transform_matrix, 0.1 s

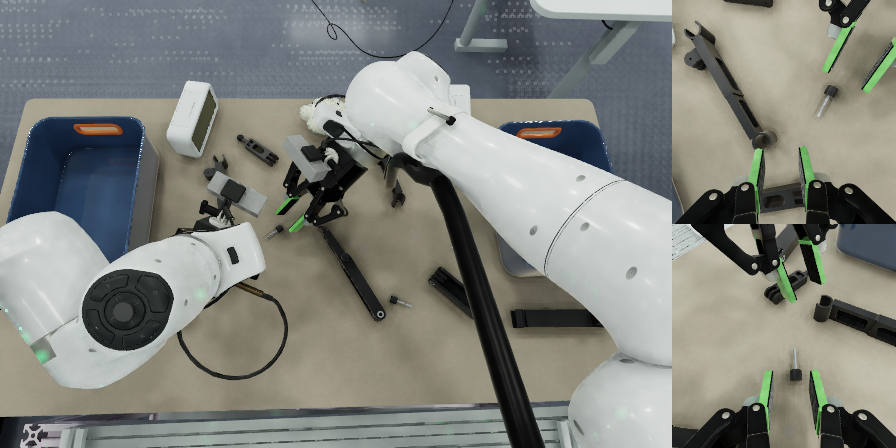R 550 58 39, -48 67 -57, 82 58 -1, 37. L 495 155 64, 45 -2 -89, -38 -91 -17, 34. Camera 300 3 717, 33 -4 -94, -2 -100 3
right matrix: -0.322 0.816 -0.481 0.550 0.471 0.578 0.666 0.058 0.822 -0.012 -0.570 0.039; gripper: 0.037
left matrix: 0.808 -0.382 0.449 0.495 -0.418 -0.908 -0.020 0.155 0.416 -0.171 -0.893 0.064; gripper: 0.034

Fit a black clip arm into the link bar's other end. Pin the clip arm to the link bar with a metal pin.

right matrix: -0.325 0.807 -0.494 0.552 0.468 0.591 0.657 0.066 0.822 -0.017 -0.569 0.039; gripper: 0.036
left matrix: 0.839 -0.193 0.509 0.512 -0.231 -0.973 0.012 0.164 0.493 -0.128 -0.861 0.063; gripper: 0.035
